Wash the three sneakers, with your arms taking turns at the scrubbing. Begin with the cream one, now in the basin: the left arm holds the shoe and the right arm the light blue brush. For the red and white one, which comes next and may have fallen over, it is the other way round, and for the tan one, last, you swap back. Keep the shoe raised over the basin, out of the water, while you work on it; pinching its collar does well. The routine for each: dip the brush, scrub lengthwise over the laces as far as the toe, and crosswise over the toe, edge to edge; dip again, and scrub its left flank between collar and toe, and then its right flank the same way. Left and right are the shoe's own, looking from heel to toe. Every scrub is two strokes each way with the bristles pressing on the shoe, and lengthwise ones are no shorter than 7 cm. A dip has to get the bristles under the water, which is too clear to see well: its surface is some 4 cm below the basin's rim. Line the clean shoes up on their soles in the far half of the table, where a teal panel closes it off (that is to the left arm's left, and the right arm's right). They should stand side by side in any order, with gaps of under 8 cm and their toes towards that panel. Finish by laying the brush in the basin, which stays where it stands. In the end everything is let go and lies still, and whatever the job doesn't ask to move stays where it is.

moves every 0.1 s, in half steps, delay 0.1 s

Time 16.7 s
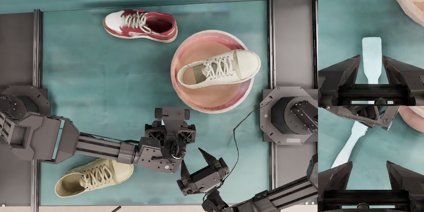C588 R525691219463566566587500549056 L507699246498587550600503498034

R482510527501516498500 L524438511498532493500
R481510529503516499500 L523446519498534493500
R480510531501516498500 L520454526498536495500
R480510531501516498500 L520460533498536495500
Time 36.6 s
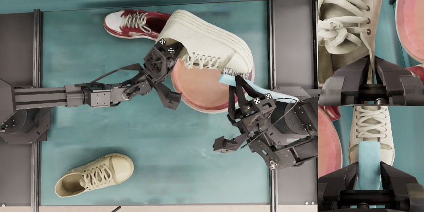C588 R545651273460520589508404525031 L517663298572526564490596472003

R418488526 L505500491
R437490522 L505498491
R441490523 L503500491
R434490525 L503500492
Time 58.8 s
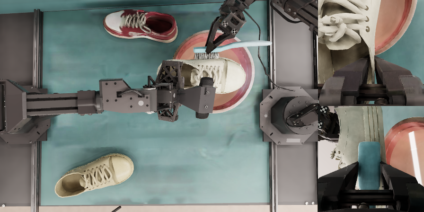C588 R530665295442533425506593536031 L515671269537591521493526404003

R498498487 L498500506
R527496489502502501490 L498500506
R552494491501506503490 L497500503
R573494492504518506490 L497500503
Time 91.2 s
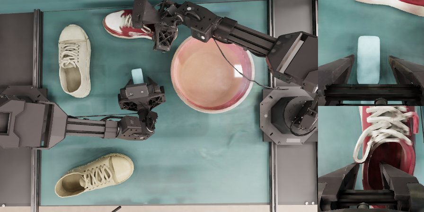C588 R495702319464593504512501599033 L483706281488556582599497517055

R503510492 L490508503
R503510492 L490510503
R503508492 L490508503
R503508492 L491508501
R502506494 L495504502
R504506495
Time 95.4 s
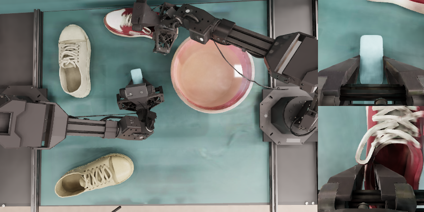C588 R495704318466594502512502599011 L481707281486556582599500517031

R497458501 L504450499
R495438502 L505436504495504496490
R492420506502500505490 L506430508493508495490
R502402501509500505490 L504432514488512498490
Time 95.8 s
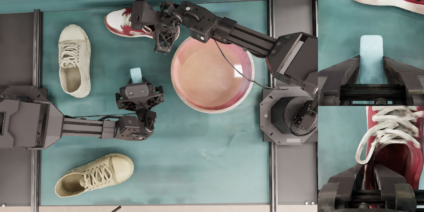C588 R496700317468595501511503599011 L481702281486556581599502515031

R513394498513498505490 L495438521487514502490
R522394491518498504490 L491446524487514502490
R532404482519496500490 L491452524487514500490
R532424475515496499490 L493458521487514500490
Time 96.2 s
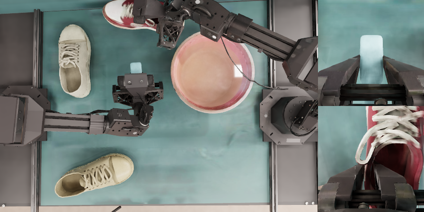C588 R500684318467594508511495599011 L481693284492563578600506506031

R537436468516496497490 L493460521487514500490
R543440462516496497490 L493462521487516500490
R548438460516496497490 L492464523487516502490
R553444459516496497490 L494464523487516500490
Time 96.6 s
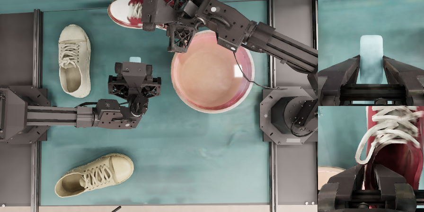C588 R507672313469594516509486599011 L481688287498569573600508495031

R554452456516496497490 L495466521489516500490
R557456454518498496490 L493468519487516500490
R537472467511498498490 L495474513492512499490
R540476465512496496490 L497474516492512499490
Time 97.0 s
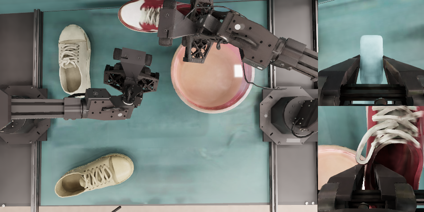C588 R516663306469592525507476597011 L480684291503574567598510485031

R548478462514498496490 L498476516489516500490
R556472456517498495490 L497472520490516499490
R538480465511498498490 L497478516492510497490
R538486465512496496490 L500478513492512497490
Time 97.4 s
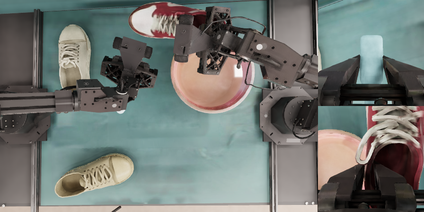C588 R525657300470590532505468595011 L480681293507578562596511475031

R548486462514496496490 L502480511489516500490
R557480454518496496490 L503476516489518500490
R537488467514498496490 L504478514492510497490
R537490467514496496490 L512474513493512495490
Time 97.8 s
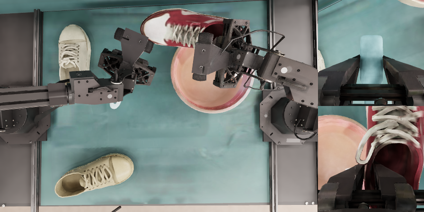C588 R532653294470587538504461592011 L480681294510582557593513466031

R546492461514496496490 L519472511491516495490
R555486454518496498490 L522468514491518495490
R554484451520494499490 L529470515489520496490
R552486450522492497490 L536472513489522496490
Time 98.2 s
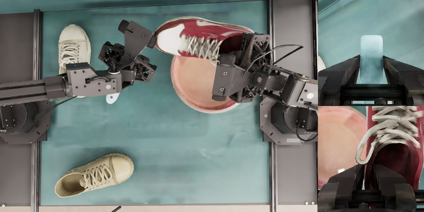C588 R542648285468583546502452588011 L481679296514585550588513455031

R541490462520494497490 L536476511491518497490
R538490460523492500490 L549488507489522500490
R539490457527490501490 L562494505486526504490
R532492452529488502490 L577496500484528503490
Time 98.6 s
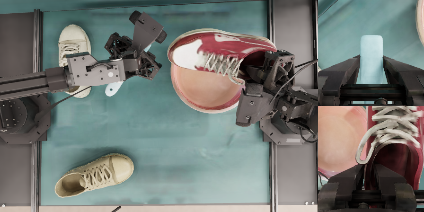C588 R551643277463576553500443582011 L488677297519589542580511441031

R523494453531488503490 L586496497484528503490
R509502474523494500490 L560494498489518500490
R499506478524494498490 L562494492490516499490
R497508478526496499490 L574492490488520498490
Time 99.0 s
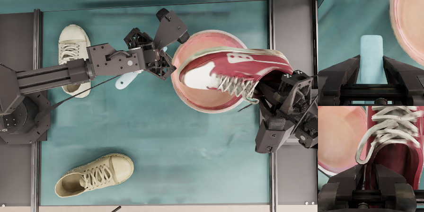C588 R557641269456568559497434575011 L499678296520593531569509429031

R496508475524494498490 L569492491490518499490
R490512473526494499490 L570492487491518497490
R489514477526496499490 L569496484490518499490
R489516477527496497490 L569494480489518496490
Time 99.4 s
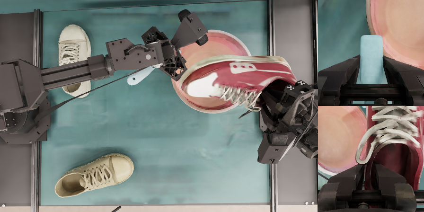C588 R558642265453562563495427568011 L510679294521595522560505420031

R489512483522498497490 L548490485493512495490
R488512487522498499490 L542490483494510494490
R487510489522500499490 L540488482496512494490
R488512487520498499490 L538490482496512494490
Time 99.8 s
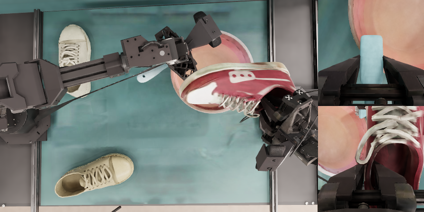C588 R558644262452557566494423563011 L517681293521596516554502416031

R488510487520500499490 L534488482496510494490
R489508490517500500490 L531486484496508492490
R489508490517500500490 L529488485496506492490
R488506492517500500490 L527486484498506493490
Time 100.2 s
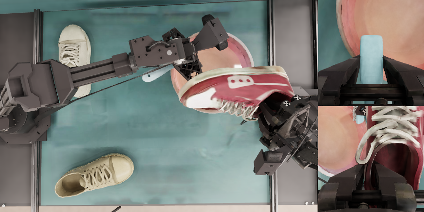C588 R557645260451555568493420560011 L521682291522597512550500413031

R487506489517498500490 L527484484498508493490
R488506492517500500490 L526484486498508493490
R489504494515500499490 L519484488498506493490
R491502497513500500490 L514482490498502493490
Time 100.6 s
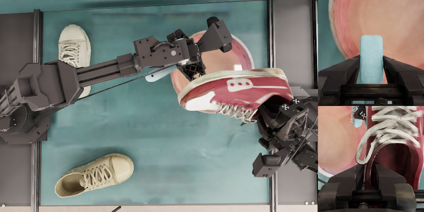C588 R557646259450553569493419558011 L523683290522597511548499412031

R491502497513500500490 L512480491500502494490
R491502497513500500490 L513482492500502494490
R491502497511500500490 L512480491500502494490
R492502497508500501490 L512480491500502494490
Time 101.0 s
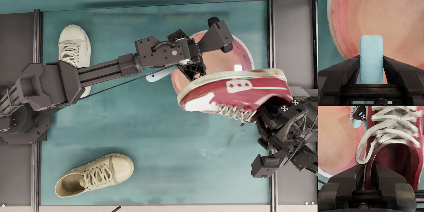C588 R557646259450551570493417555011 L524683290522597510547498412031

R494500498 L509484493500502494490
L506488496
L503490499
L501492498
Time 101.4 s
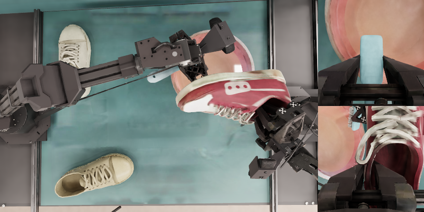C588 R556646259450549572493415553011 L525682289524597510546497411031

L500492500
L497492501
L500494500
L500492500
L498494499
L497494501
L500496500
hold
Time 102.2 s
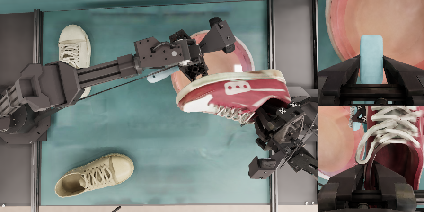C588 R556646259450549572493415553011 L525681289525596510546497411031

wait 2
L509526499497496501490
L516546502496492499490
L523570502496490501490
L525592502495490502490
L518596502494490504490
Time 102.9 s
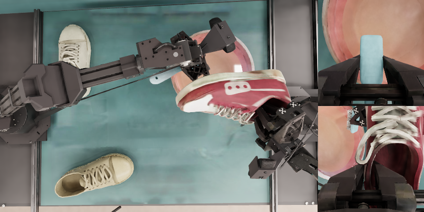C588 R556646259450549572493415553011 L527685289526596509549495413031

L518588504495492502490
L511574504497494503490
L507564505497496503490
L502548505
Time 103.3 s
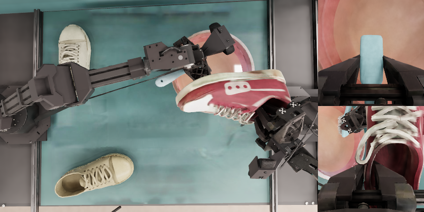C588 R556646259450549572493415553011 L531695289527596509552493415031

L498542506498498506490
R508506496501498498490 L492524504498498506490
R513510492503496499490 L488508504498496506490
R520512490503494499490 L489486502503500503490
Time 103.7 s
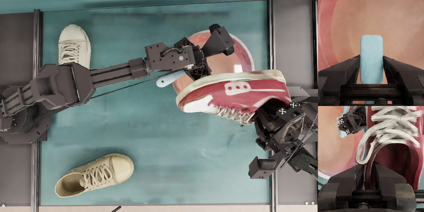C588 R556646259450548572492415552011 L531696289526596508552493415031

R526514492503492499490 L489462502511504498490
R527516495503492499490 L487438500519508494490
R527518495501494498490 L485422495524512492490
R526518499503494499490 L477424492528516493490
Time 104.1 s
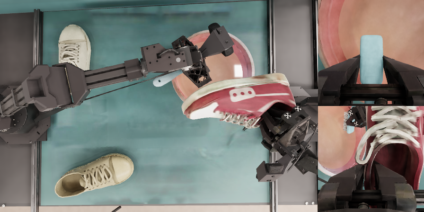C588 R560649257447547570489414550011 L529690290528595514550498413031

R525520501 L469428493532518494490
R523520506503496499490 L458432492536520496490
R522520510505496498490 L453438490537520496490
R519522517 L450440484539520497490
